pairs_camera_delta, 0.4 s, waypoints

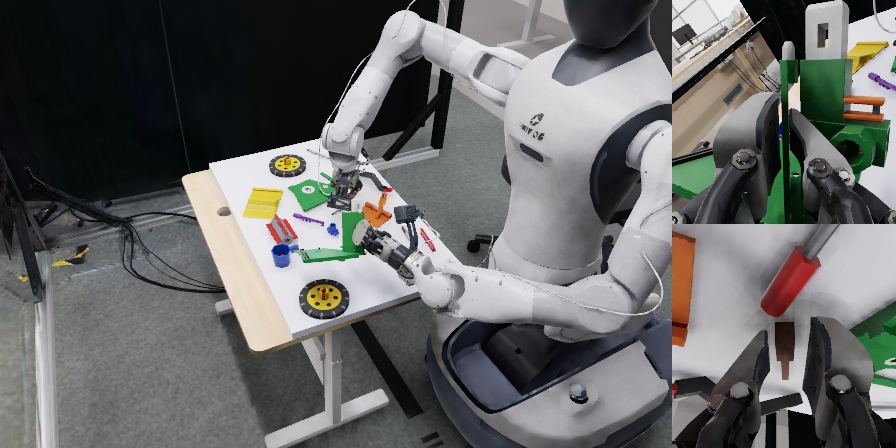R 35 -82 1615, 6 60 79, -95 -20 23, 21. L 53 9 1256, -74 -55 40, 53 -9 84, 4. Camera 971, 0 -78 -63

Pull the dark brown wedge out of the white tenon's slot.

R: position x=-4 y=-21 z=-26 rotation rx=-0.1 ry=-0.3 rz=-0.3 grip=-1 | L: position x=+11 y=+0 z=-3 rotation rx=-7.3 ry=+4.5 rz=-0.2 grip=-4
